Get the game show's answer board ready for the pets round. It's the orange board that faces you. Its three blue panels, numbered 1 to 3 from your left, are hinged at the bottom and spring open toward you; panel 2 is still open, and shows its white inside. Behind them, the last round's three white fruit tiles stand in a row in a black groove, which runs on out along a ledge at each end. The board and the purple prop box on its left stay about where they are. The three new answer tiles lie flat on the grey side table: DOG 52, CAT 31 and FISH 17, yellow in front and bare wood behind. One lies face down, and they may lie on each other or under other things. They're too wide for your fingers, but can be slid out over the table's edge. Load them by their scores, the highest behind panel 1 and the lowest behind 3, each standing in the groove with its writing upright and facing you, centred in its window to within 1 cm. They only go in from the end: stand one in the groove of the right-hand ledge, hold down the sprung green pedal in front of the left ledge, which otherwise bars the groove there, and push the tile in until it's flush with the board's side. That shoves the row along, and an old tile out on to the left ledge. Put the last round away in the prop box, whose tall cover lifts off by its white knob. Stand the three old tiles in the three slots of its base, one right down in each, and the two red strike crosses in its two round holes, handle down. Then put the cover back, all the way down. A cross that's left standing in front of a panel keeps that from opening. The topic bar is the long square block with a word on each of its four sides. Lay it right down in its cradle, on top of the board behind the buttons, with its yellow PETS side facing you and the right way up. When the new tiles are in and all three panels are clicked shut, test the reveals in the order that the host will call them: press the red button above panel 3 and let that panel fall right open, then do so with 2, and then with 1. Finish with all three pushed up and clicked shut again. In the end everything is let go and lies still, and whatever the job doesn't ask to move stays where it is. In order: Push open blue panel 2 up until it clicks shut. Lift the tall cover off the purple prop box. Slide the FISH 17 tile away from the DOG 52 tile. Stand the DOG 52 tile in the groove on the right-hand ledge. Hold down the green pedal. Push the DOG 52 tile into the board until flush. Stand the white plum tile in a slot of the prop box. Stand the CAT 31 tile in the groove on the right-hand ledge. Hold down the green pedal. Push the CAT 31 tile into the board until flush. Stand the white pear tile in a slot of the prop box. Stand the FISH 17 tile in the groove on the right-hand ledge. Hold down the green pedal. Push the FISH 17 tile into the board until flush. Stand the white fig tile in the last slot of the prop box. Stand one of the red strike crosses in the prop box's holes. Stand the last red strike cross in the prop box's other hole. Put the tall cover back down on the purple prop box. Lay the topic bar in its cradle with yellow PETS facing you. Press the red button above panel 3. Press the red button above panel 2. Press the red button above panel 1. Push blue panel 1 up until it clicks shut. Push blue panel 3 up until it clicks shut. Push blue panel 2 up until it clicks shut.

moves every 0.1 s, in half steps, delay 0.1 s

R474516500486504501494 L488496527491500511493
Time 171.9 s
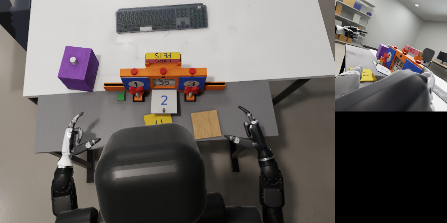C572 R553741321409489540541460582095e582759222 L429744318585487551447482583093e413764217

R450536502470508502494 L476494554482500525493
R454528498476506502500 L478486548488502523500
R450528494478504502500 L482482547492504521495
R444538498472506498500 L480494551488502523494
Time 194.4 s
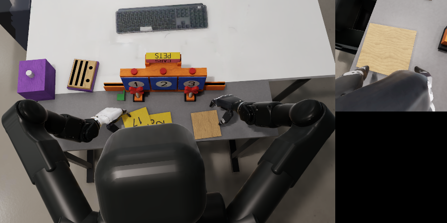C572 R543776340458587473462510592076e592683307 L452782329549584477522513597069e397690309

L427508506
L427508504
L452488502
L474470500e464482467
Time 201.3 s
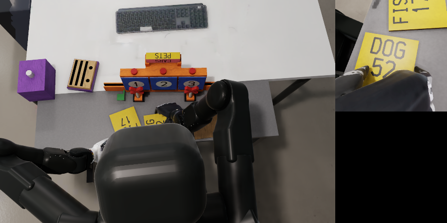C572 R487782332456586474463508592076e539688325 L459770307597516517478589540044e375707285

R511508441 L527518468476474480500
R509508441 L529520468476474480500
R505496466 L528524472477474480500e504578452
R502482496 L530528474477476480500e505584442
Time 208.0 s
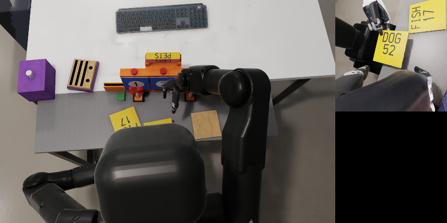C572 R497746341475580445459543580071e542652316 L480774310583502556499600498004e389747268

R521436542500498498494 L507476517513518517500
R516432545496494498477e519490493 L509472519515520517500
R515430543490490495476e512502501 L511474519515522517500e500452572
R509440541492494497491 L511474517513520515500e500448570
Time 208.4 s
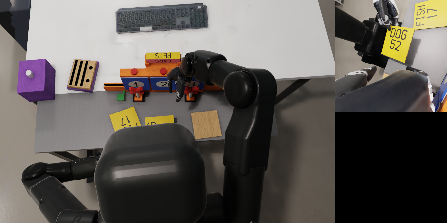C572 R501735347480578441457548577045e544650315 L481770313587507548489599506004e389743275

R504472524 L506470523517522519500
R497494508 L506468527518524524500
R498502498 L510464527520528526500e513420585
R498504498 L512462527520528526500e519406588
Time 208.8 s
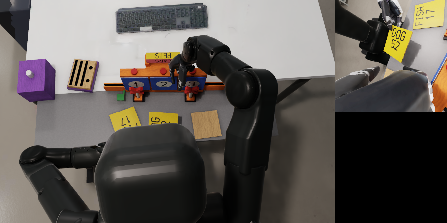C572 R503729352482577439457549576040e545651315 L482765317592516536477596517004e390732288

R498504498e510510505 L512458531522530526500
R498502496e510510505 L512458531522530526500
R496502498 L512462529520528526500e535396569
L512462531522528528500e539392565
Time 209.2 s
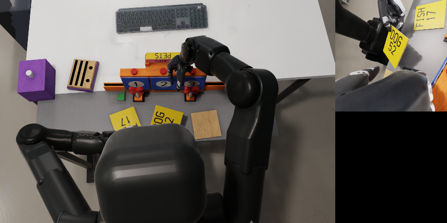C572 R502729351482577439455549575040e545651316 L484758321594528521466588533004e394716302

L514460531522530526500
L514460529522530526500
L512464529520528526500e547398538
L512464529520526526500e551390534
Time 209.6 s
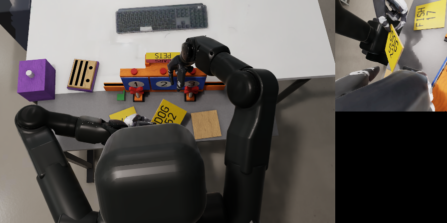C572 R502730351482577439456549575040e545652316 L485752326590542509459576550004e400699311

L512464529520526526500
L512468523516524521500
L509476517513518517500
L505488508507510511500e536436507
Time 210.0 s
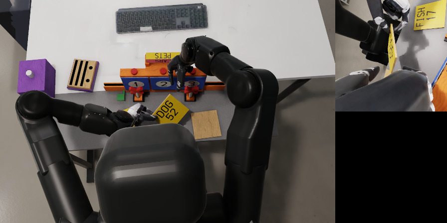C572 R502730351482577439456549575040e545652316 L487746330583555501457563564004e408683315

L506492506505510508500e538434505
L503488510507512511500
L505484514509510511500
L505488510507510511500e538448501
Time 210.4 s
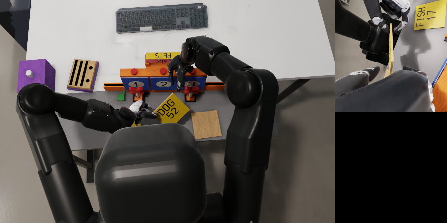C572 R502730351482577439456549575040e545652316 L488744331580560499458558569004e414673316

L505490508507512511500e542442499
L503490510507510509500
L503492508506504504500
Le514486499
